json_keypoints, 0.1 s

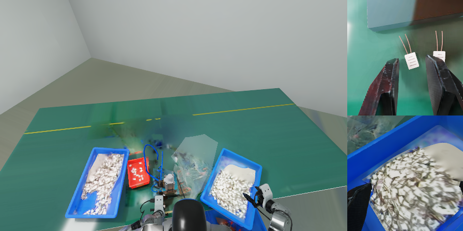R 205 -366 217, 72 37 -59, 39 -91 -9, 82. L 155 133 16, 49 3 -87, 7 -100 0, 22. Camera -49 69 1094, 67 -1 -74, 1 -100 2
{"right": {"points": [118.8, -409.5, 288.1, 184.7, -318.9, 221.5, 225.0, -412.4, 212.4]}, "left": {"points": [96.1, 129.5, 120.5, 156.6, 112.7, 16.2, 153.8, 154.2, 16.1]}}

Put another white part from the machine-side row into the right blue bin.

{"right": {"points": [118.7, -409.5, 287.9, 184.6, -318.7, 221.3, 225.0, -412.2, 212.3]}, "left": {"points": [95.5, 130.0, 116.1, 156.4, 112.6, 12.1, 153.8, 154.4, 12.0]}}
